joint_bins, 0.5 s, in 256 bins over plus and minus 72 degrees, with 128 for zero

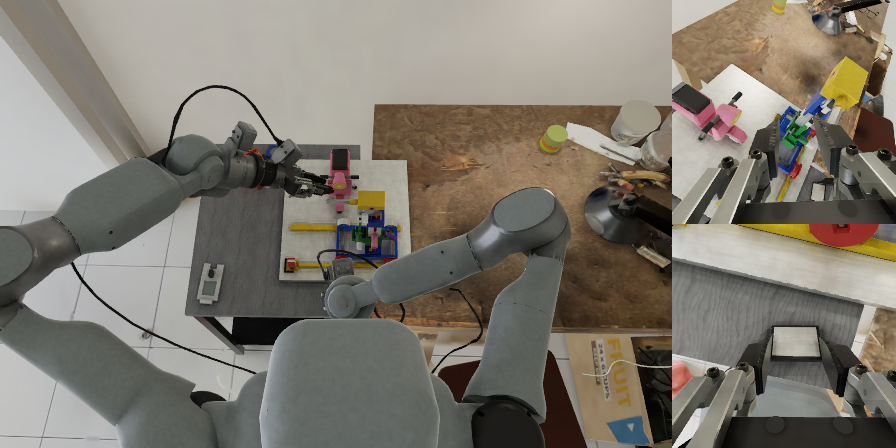R joints -153 -71 89 119 148 10 65, 326 14 16, 25 5 -97, 21 -98 0, 43. L joints -61 -40 104 -101 -109 25 28, 500 42 280, 16 -75 -64, -80 -48 36, 30. Camera -7 4 1229, 40 2 -91, 1 -100 -1

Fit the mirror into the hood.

141 134 128 136 108 115 115 0 146 147 139 144 128 127 171 84
